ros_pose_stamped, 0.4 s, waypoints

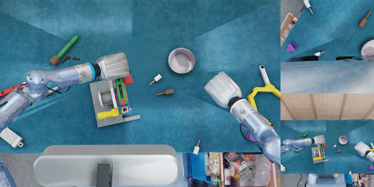R 386 -293 230, -13 -6 -99, 73 67 -13, 35, tips -17 92 118, -34 117 143, -35 76 91, -47 74 74, -61 70 60. L 464 51 193, -11 -2 -99, 22 -98 0, 15, tips 7 97 112, 29 107 142, 31 83 91, 43 84 73, 56 79 58. Camera 235 -33 1152, 16 0 -99, 1 -100 0
right_pose: {position: {x: 0.3861, y: -0.2932, z: 0.2296}, orientation: {x: -0.404, y: -0.912, z: 0.054, w: 0.046}}
right_gripper: {position: 0.0347}
right_thumb: {thumb_x: -0.0168, thumb_y: 0.0922, thumb_z: 0.1179}
right_index: {index_x: -0.0337, index_y: 0.1169, index_z: 0.1430}
right_middle: {middle_x: -0.0347, middle_y: 0.0763, middle_z: 0.0909}
right_ring: {ring_x: -0.0471, ring_y: 0.0742, ring_z: 0.0743}
right_little: {little_x: -0.0606, little_y: 0.0695, little_z: 0.0601}
left_pose: {position: {x: 0.4638, y: 0.0511, z: 0.1933}, orientation: {x: 0.992, y: 0.110, z: -0.054, w: 0.006}}
left_gripper: {position: 0.0148}
left_thumb: {thumb_x: 0.0069, thumb_y: 0.0967, thumb_z: 0.1124}
left_index: {index_x: 0.0292, index_y: 0.1069, index_z: 0.1423}
left_middle: {middle_x: 0.0306, middle_y: 0.0834, middle_z: 0.0908}
left_ring: {ring_x: 0.0429, ring_y: 0.0844, ring_z: 0.0726}
left_little: {little_x: 0.0564, little_y: 0.0789, little_z: 0.0582}

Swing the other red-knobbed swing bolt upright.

right_pose: {position: {x: 0.3862, y: -0.2933, z: 0.2295}, orientation: {x: -0.404, y: -0.912, z: 0.054, w: 0.045}}
right_gripper: {position: 0.0403}
right_thumb: {thumb_x: -0.0168, thumb_y: 0.0923, thumb_z: 0.1178}
right_index: {index_x: -0.0337, index_y: 0.1166, index_z: 0.1429}
left_pose: {position: {x: 0.4607, y: 0.0489, z: 0.1971}, orientation: {x: 0.994, y: 0.110, z: 0.013, w: 0.000}}
left_gripper: {position: 0.0000}
